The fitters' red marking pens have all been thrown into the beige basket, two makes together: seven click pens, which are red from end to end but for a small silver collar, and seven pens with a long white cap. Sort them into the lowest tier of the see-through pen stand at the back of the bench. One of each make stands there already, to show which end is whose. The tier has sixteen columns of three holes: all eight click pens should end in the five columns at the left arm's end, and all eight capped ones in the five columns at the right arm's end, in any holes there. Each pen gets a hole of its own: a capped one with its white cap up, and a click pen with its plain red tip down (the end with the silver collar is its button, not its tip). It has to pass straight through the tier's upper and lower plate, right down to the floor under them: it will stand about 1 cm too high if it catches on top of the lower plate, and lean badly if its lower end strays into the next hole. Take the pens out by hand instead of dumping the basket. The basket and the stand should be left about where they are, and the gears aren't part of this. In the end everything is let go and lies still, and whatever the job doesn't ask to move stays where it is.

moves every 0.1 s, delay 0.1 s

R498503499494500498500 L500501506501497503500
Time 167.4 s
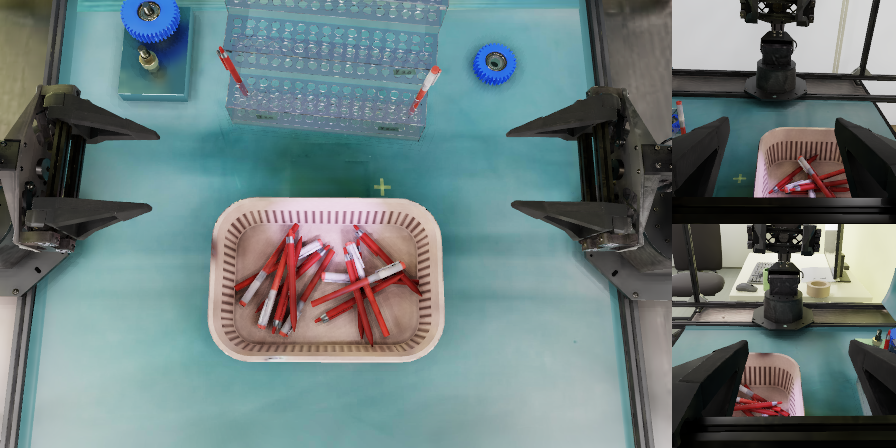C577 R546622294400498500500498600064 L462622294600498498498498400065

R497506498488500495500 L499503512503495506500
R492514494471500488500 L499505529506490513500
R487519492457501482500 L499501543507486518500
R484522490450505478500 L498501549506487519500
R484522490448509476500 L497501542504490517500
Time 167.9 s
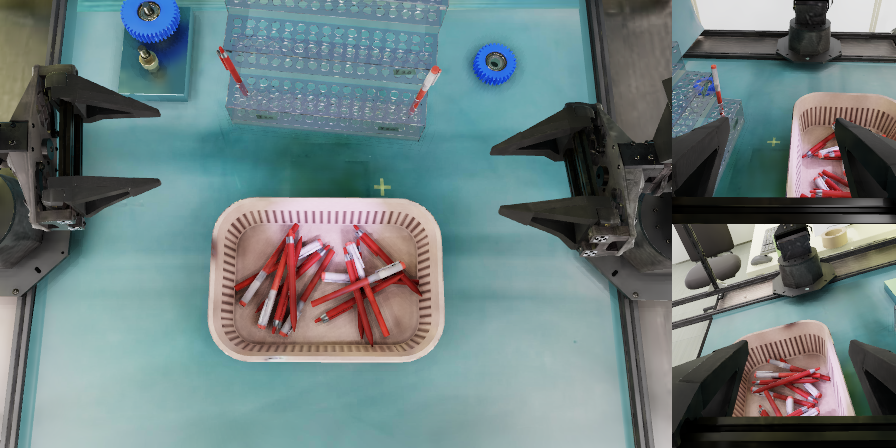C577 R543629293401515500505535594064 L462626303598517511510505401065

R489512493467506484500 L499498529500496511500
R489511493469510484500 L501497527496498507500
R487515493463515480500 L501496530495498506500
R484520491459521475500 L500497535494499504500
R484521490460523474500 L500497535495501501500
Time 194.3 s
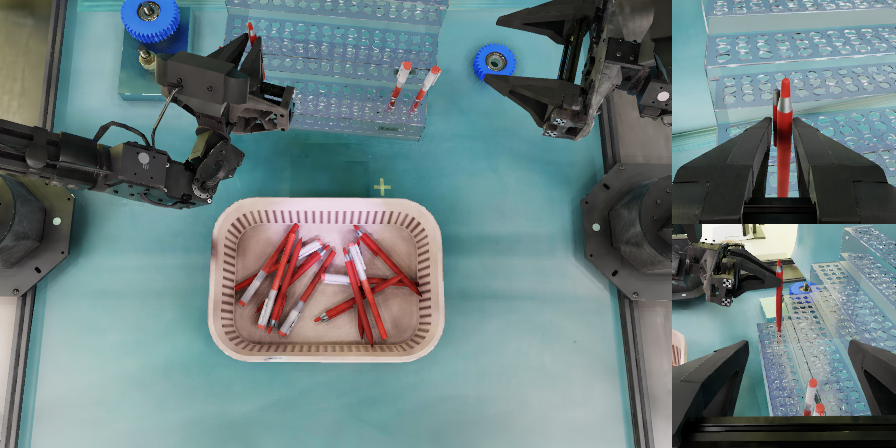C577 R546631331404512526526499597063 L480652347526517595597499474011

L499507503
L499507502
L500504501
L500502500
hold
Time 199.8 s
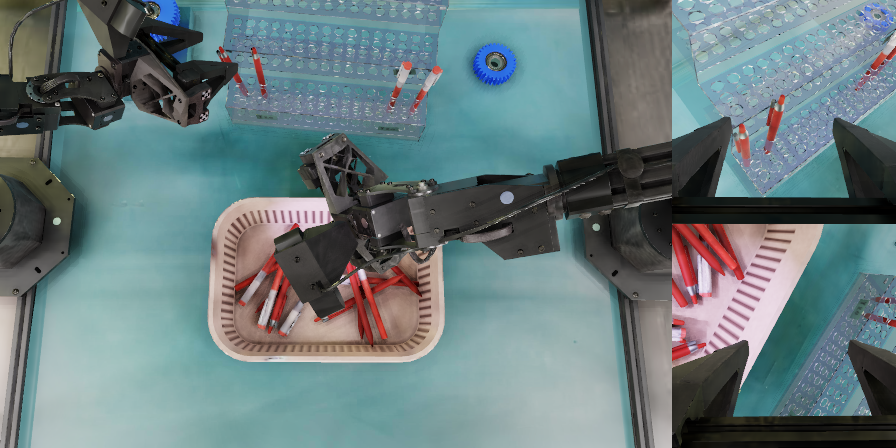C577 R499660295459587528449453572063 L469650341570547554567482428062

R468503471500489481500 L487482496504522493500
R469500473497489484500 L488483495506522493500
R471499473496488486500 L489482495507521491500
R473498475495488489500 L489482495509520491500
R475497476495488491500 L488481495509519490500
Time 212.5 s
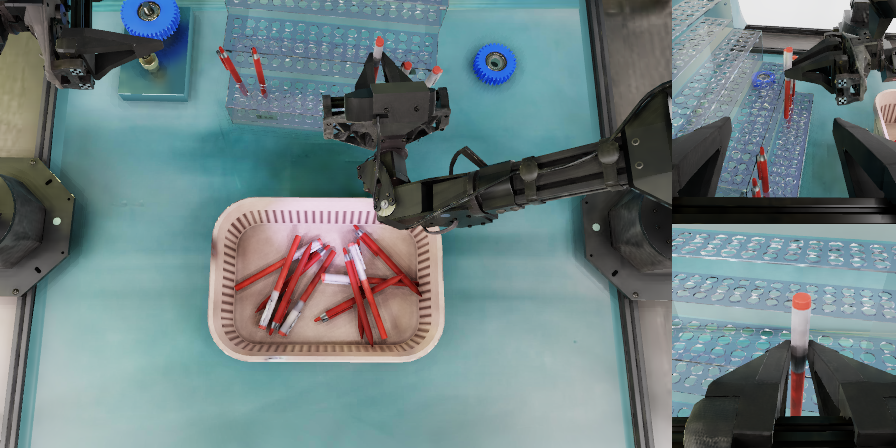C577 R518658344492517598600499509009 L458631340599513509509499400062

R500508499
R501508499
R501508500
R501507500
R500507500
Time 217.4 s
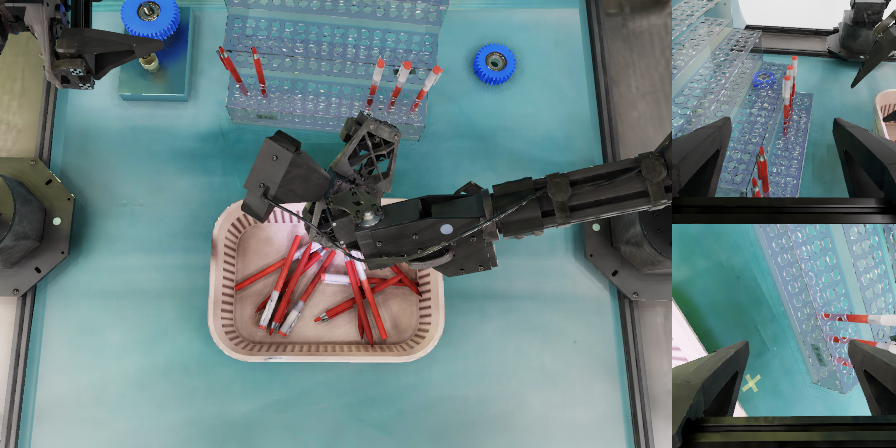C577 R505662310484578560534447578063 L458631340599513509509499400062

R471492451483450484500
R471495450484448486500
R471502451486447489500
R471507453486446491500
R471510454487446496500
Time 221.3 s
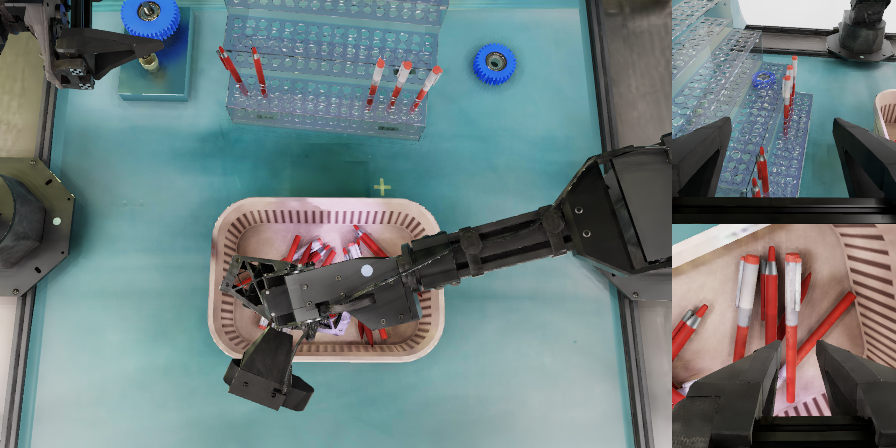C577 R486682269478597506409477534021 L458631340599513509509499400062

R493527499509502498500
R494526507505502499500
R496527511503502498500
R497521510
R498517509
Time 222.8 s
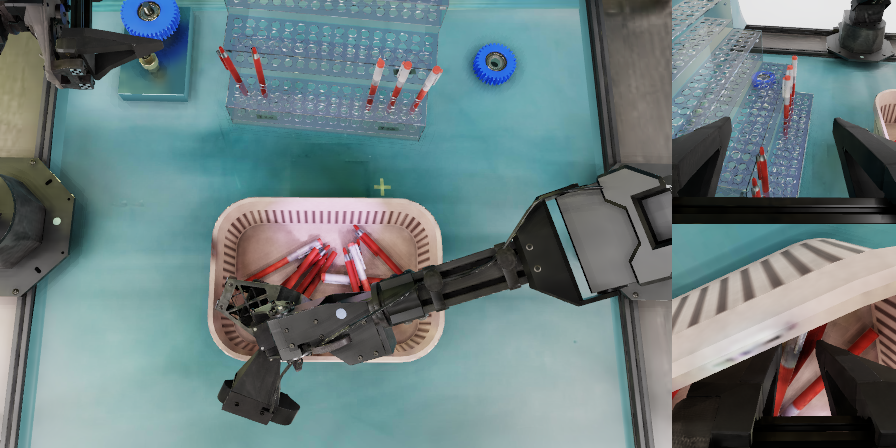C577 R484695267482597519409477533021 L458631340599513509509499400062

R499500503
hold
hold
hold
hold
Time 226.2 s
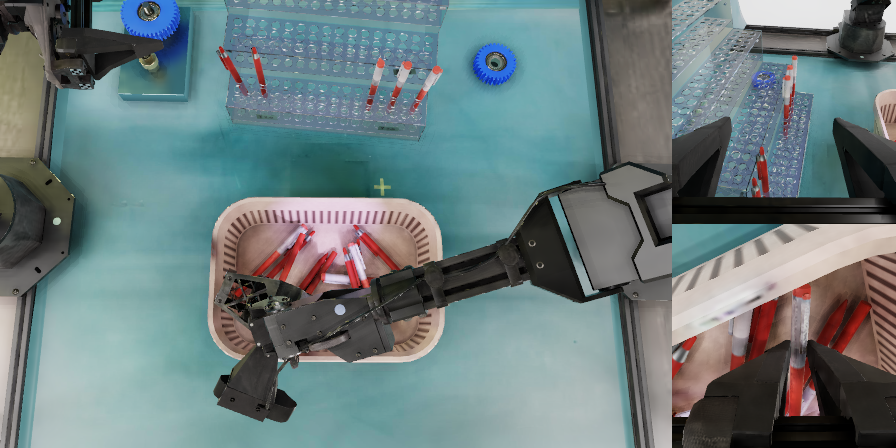C577 R484692269485597520409478535009 L458631340599513509509499400062

R516434516507524509492
R527450528512540514492
R536465537517548519492
R540471541520548523492
R541473543521546528492
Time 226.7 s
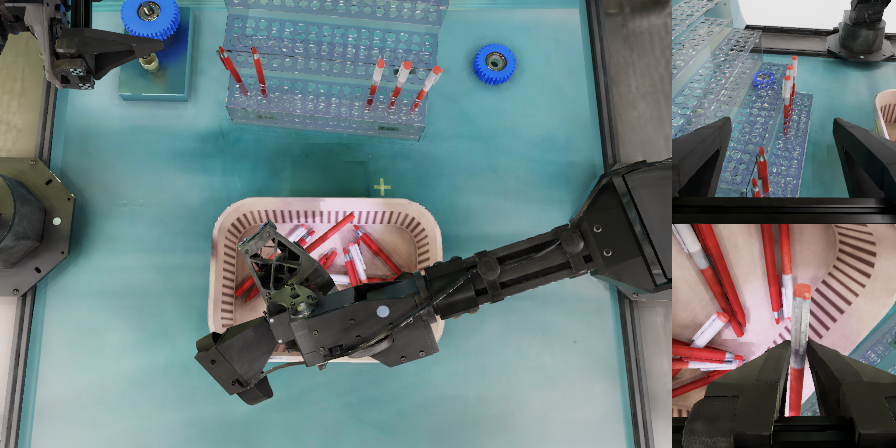C577 R493669280484589543446456571009 L458631340599513509509499400062

R541473544522543531492
R540473545522538536492
R541474545522534538492
R540473544522529542492
R540474544522525544492
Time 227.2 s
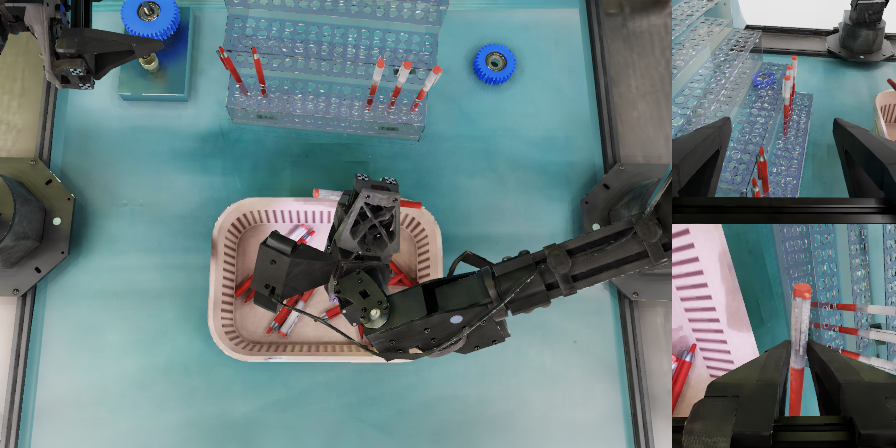C577 R510659299485562577530428563009 L458631340599513509509499400062

R539475544522520547492
R540475544521515548492
R540475545519510549492
R540476546518507549492
R534486545514503541492
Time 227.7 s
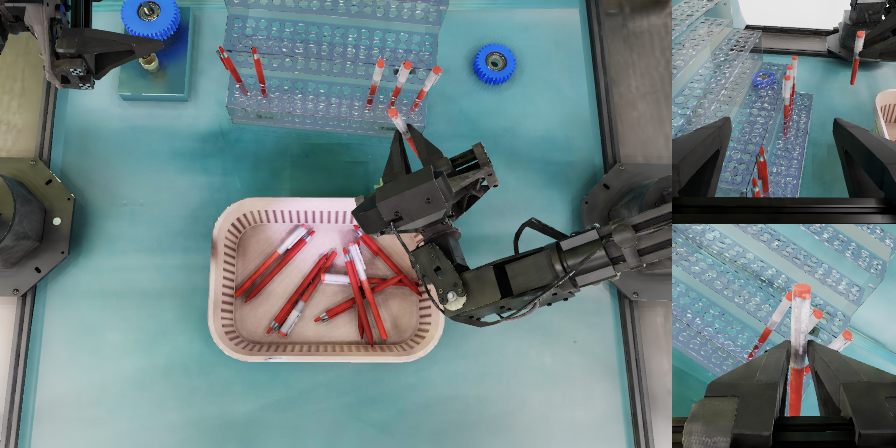C577 R527649317477523595590467530009 L458631340599513509509499400062

R528496543511501533492
R515509533508499518492
R506518526505499506492
R501518515503499498492
R501515509502500496492
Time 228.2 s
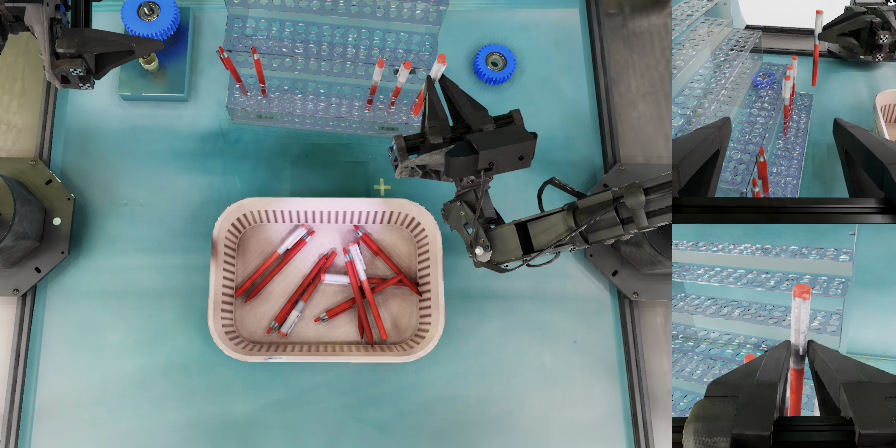C577 R534648332475504597597504525009 L458631340599513509509499400062

R502510505502500496492
R502507503502500497492
R503505502502500497492
R503505502502500497492
R503506502502500497492
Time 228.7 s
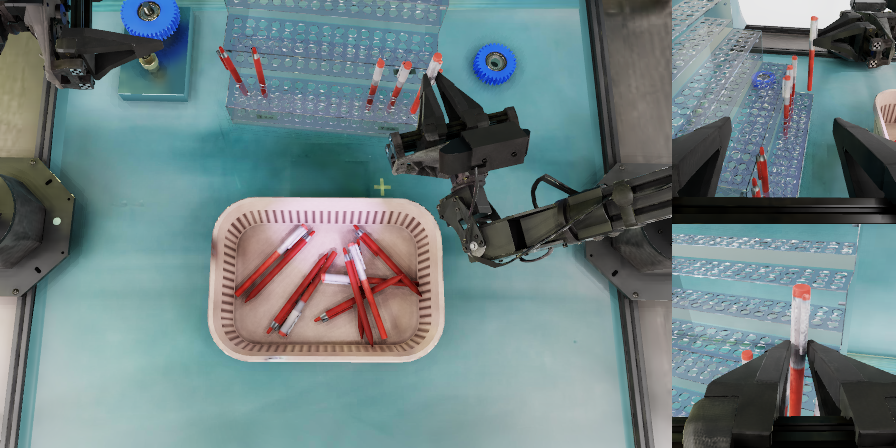C577 R534651334475504597597503525009 L458631340599513509509499400062

R503504502502500497492
R504504502501500497492
R503502501
R501501501
R500501500
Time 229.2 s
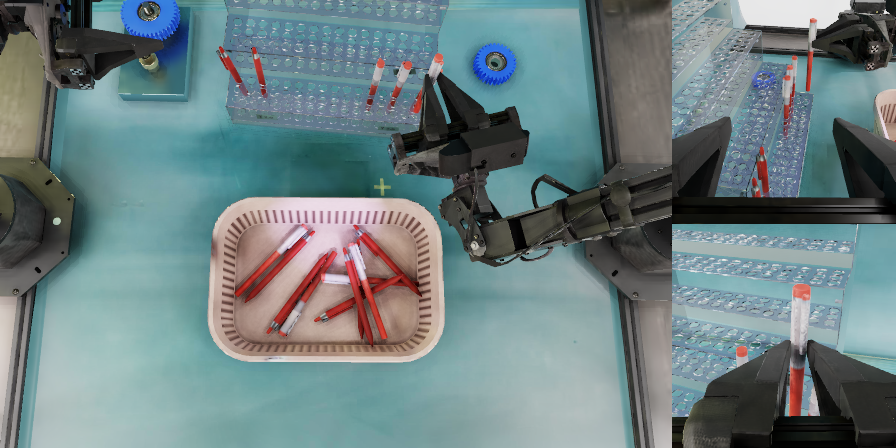C577 R535652334475503597597501525009 L458631340599513509509499400062

hold
R501501502
R502502505
R502503507501500499492
R502504507
R502506506
R502506505500500500492
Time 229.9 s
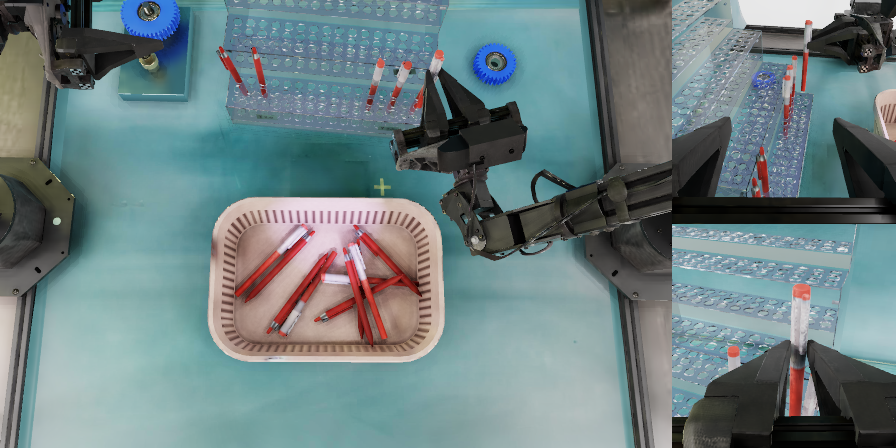C577 R535653336474502597597498526009 L458631340599513509509499400062

R501507504
R500508503
R500506502
R500503501
hold
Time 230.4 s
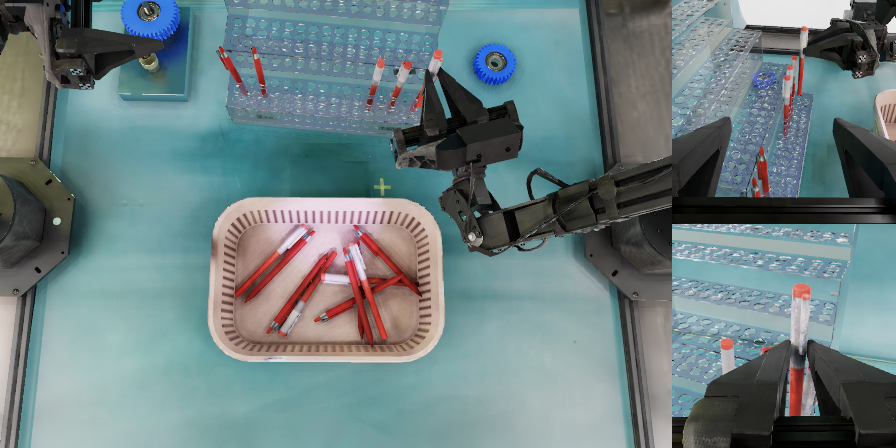C577 R536656338474502597597497526009 L458631340599513509509499400062

hold
hold
hold
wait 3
R501503500
R501506500500500499492
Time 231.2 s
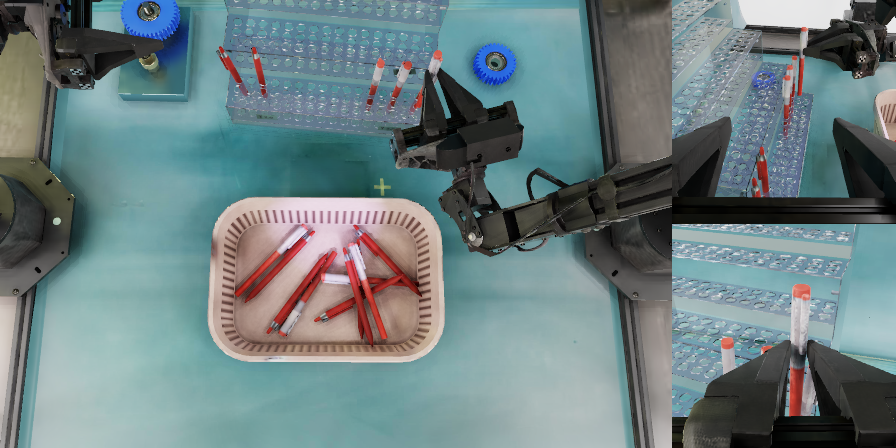C577 R536656338474503597597498526009 L458631340599513509509499400062

R501507500
R500508500
R500508500
R500508500
R500507501
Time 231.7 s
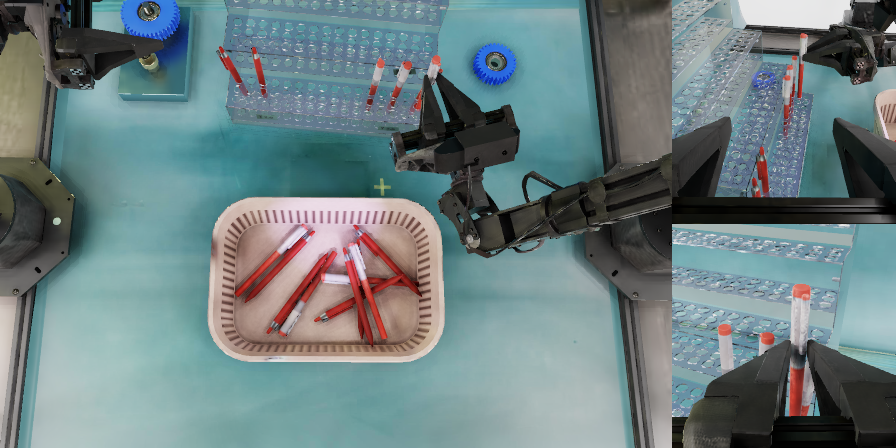C577 R536659338474503597597497526009 L458631340599513509509499400062

R500507500
R501507500
R501506500
R500506500
R500507500
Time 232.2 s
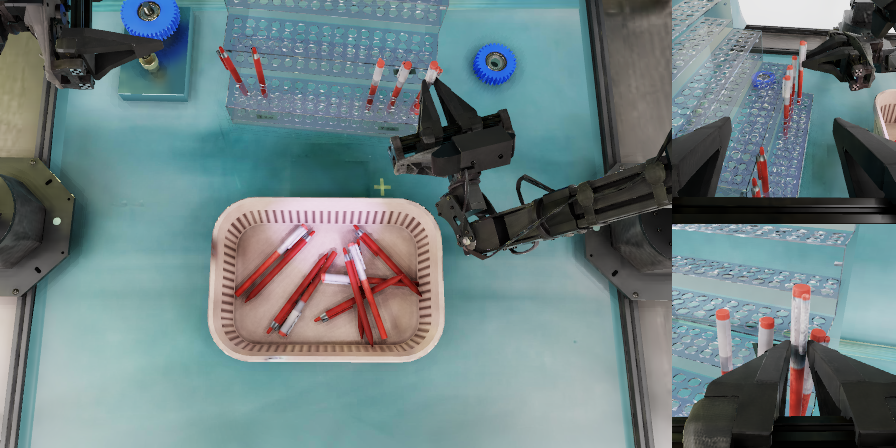C577 R536663338474503597597497526009 L458631340599513509509499400062

R500506500
R499506500
R499506500
R498505500
R498504499501500502492
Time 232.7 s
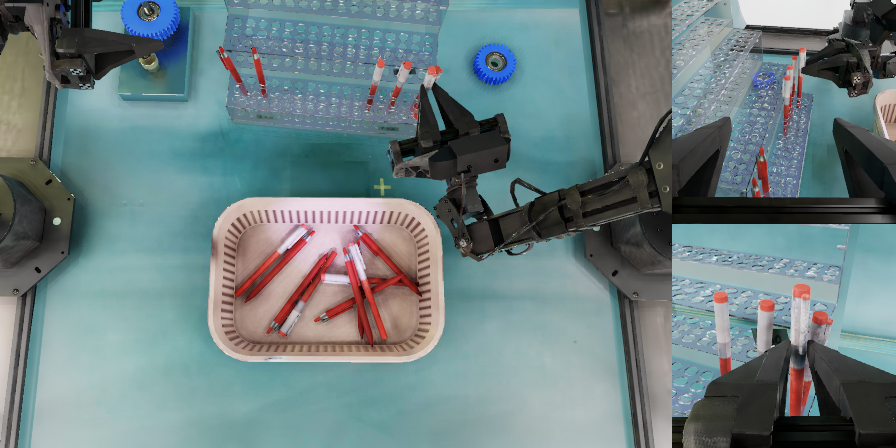C577 R536666338474503597596496526009 L458631340599513509509499400062

R497505500
R497503500
R497504500499501501492
R499504501498501501492
R500506503497501501492
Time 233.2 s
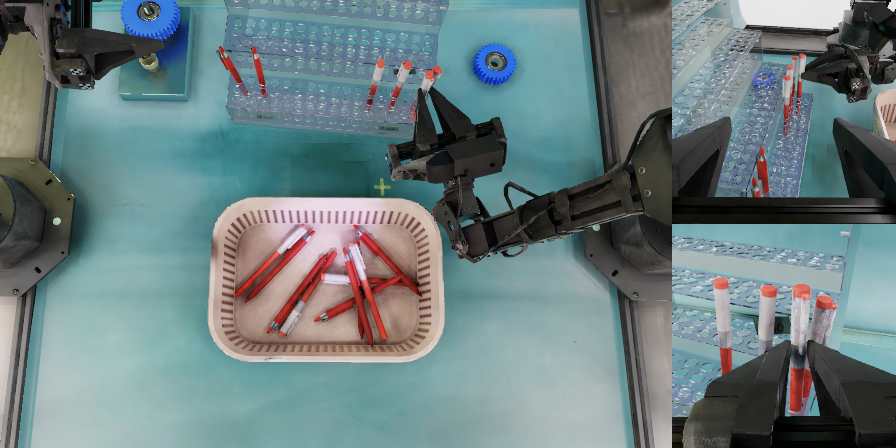C577 R535669338474503597596497526009 L458631340599513509509499400062

R500504502
R501502501
R501501500
hold
hold
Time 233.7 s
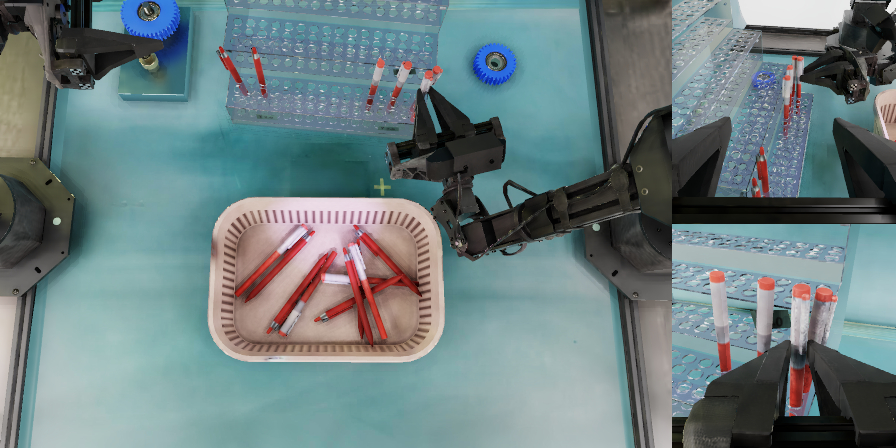C577 R535670338474505597597498526009 L458631340599513509509499400062

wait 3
R500500500500500500514 L503502497498499500500
R500500500500500500507 L505503495496497500500
R501498496499500499500 L514509485490496500500
R502496493497500499500 L520513477484494500500
R504489484492500498500 L524517472480494501500
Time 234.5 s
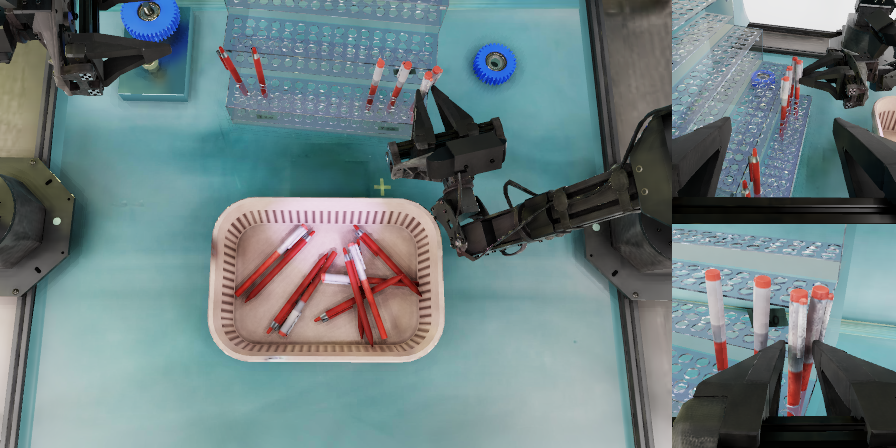C577 R536671338476506597597498525016 L461632338598513512514492401062

R504482475487499498500 L525518472478494502500
R504480477482495498500 L524519473478493505500
R504481484479491498500 L524519473478493507500
R505482492477487499540 L525519471477493509500
R505481496477485500540 L526518472476492510500
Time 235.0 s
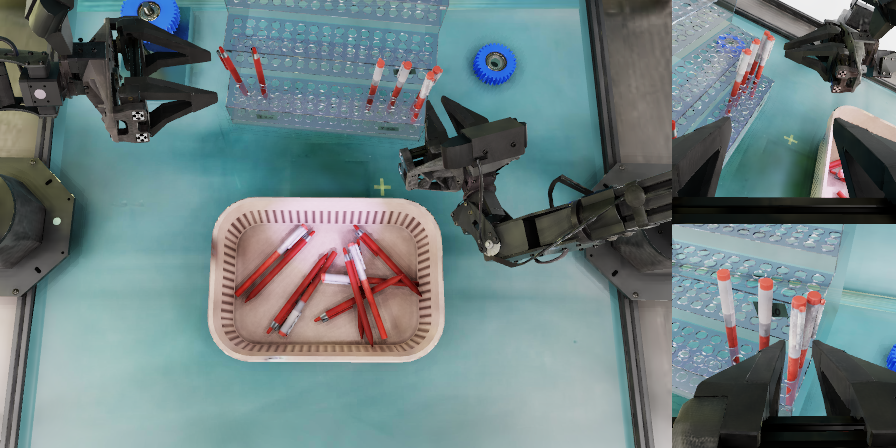C577 R538665332473526593596499529016 L471638327596522516523465409062

R505480499479482502535 L530518469475490513500
R504479499481480503516 L532517468475489515500
R504477499485477505506 L534519464473485519500
R505475499489475506500 L536519463472483521500
R505473499495474508500 L536520462472480524500
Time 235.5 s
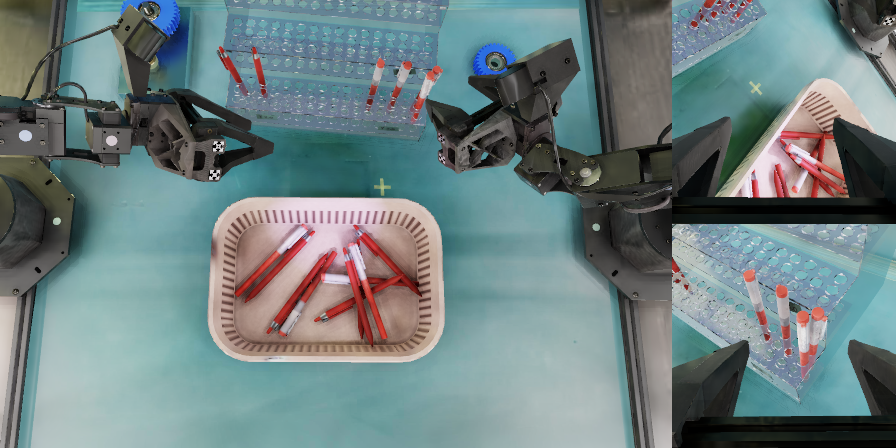C577 R541655331446551567582513556063 L485649311583552518551438440062

R505474499499474509500 L535519462473478525500
R503473498504474510500 L533517463474477526500
R503473499508475511500 L532516464475477525500
R503472498512477511500 L530514467477478525500
R504473498516478511500 L529512468478480524500
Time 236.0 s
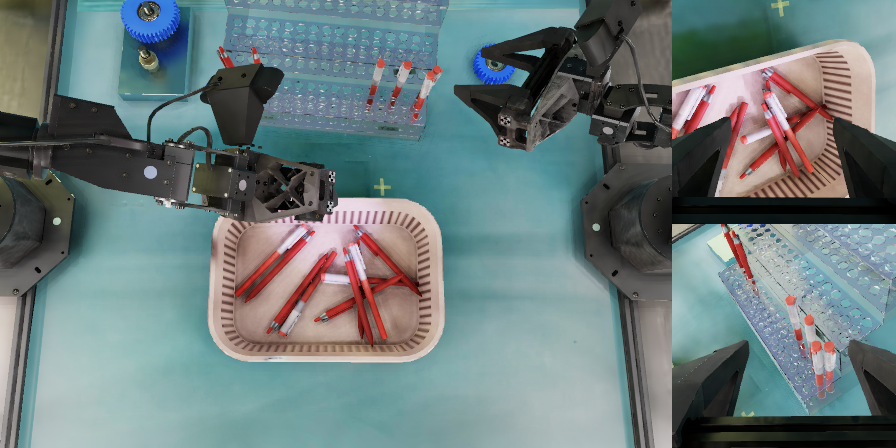C577 R544643331419540543553519582063 L500660295549586512587452490062

R503473498519481513500 L527511469479482523500
R504472499519483515500 L526510471480483521500
R502477499513488512500 L517519474485488515500
R501483499509492509500 L509527478490493509500
R498492498505495505500 L503524485496497504500
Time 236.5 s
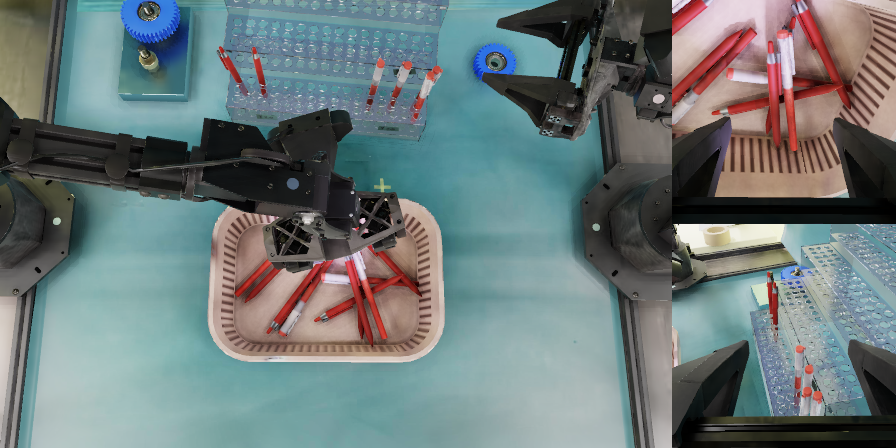C577 R547633332406516529530501595063 L509670282517598493596485524062

R498496499502497503500 L502516490
R498499500 L501504494
R498500501 L499500498
R498500501 L497498500
R498500501 L497497501
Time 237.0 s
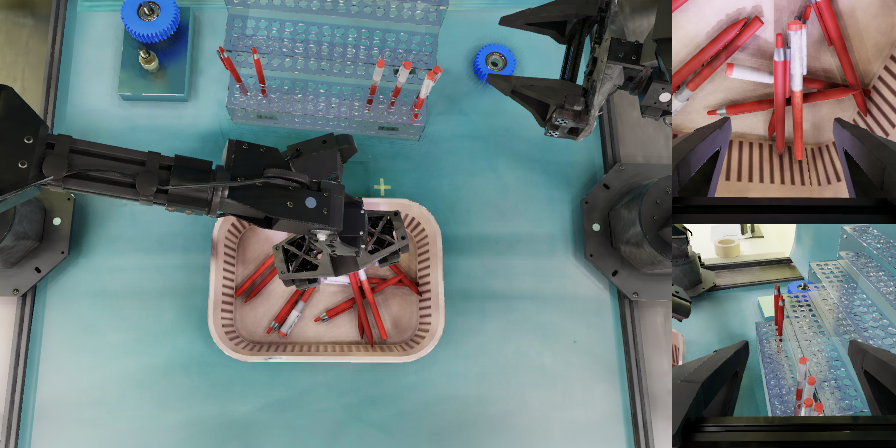C577 R547631331404512527527498596063 L510677279515598490596488526062

R498499501 L498497501
L498496502
R499498500 L499495502
L499496501
R499498500 L500495501
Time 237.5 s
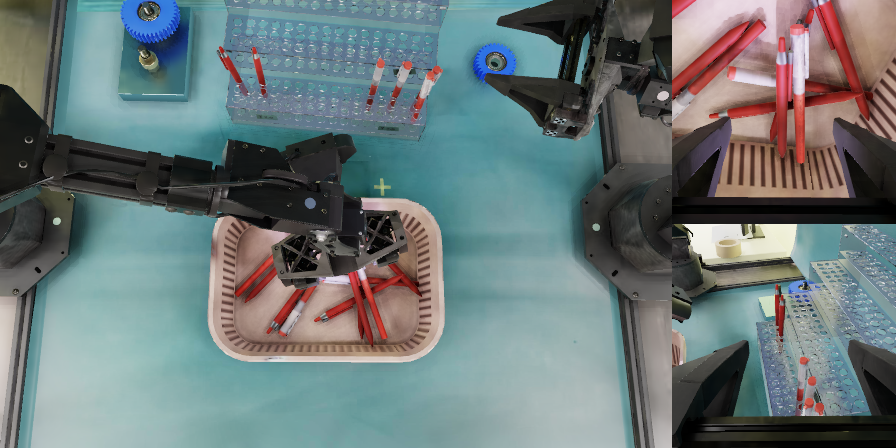C577 R546631331404512526526499596063 L510677279515599491596488526062

L500496500
L499496499
L500497500
hold
hold
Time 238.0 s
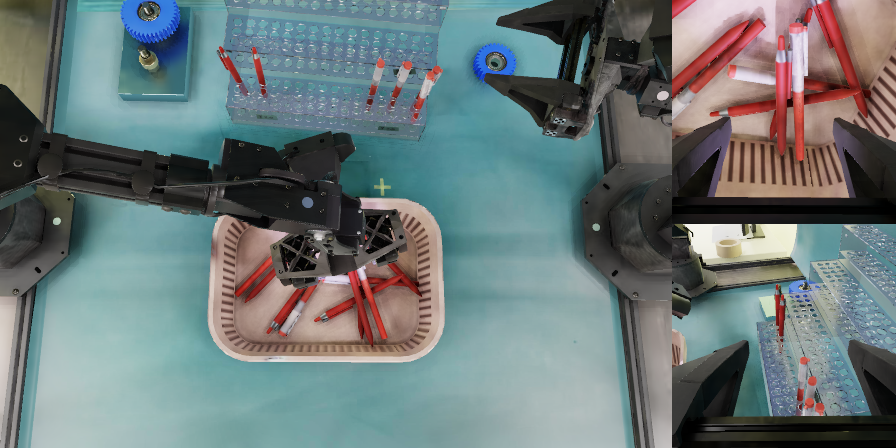C577 R546631331404512526526499597063 L510676279515598491596488526062

hold
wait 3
L500503499500500499463
L500507496500500499463
L500518493500501500475
L499528489500500501494
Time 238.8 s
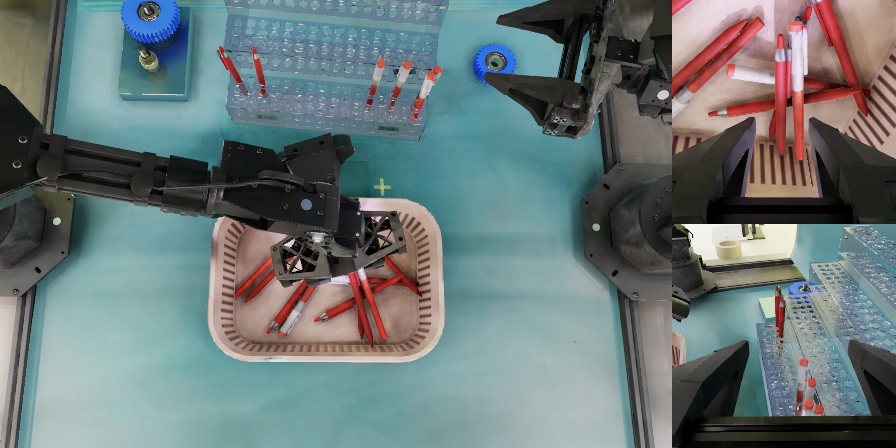C577 R546631331404512526526499596063 L510677278516598491596486526029

L499534489
L499536492
L498529496
L498522499
L498515500
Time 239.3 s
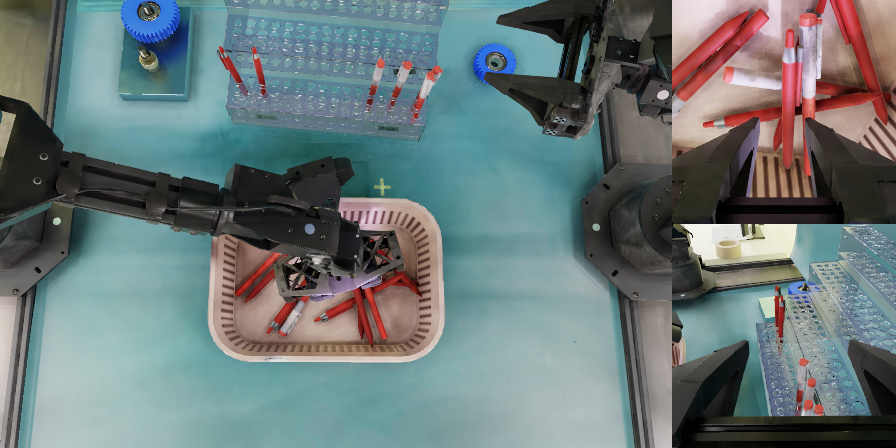C577 R546631331404512526526499596063 L510685275517598491596486525027

L497513500
L497511500
L497511500
L498508500
L499505500
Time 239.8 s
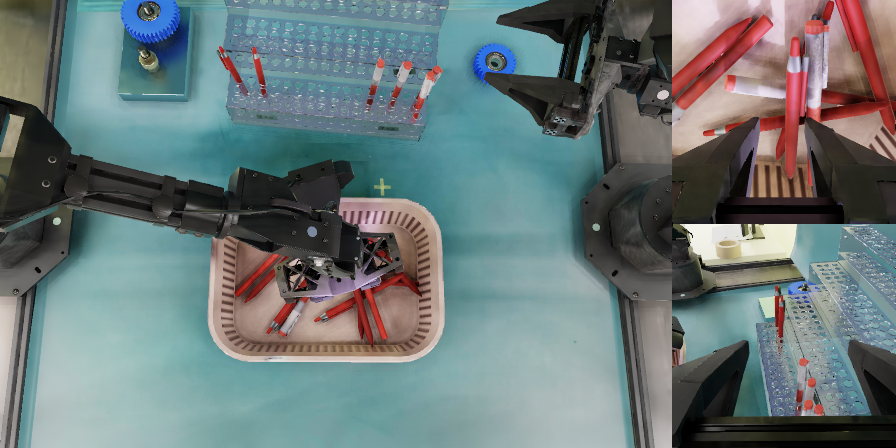C577 R546631331404512526526499596063 L510688275516598491596487526027

L499503501
hold
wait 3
L503499500500500499500
L505496499
L506496499
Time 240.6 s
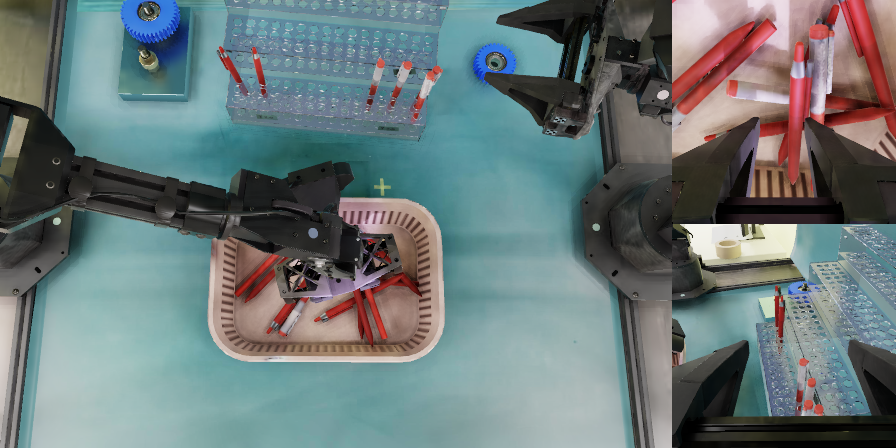C577 R546631331404512526526499596063 L510689275515598491596487526027

L506497500
L508497499499500498500
L507499498
L507500499
L506501498
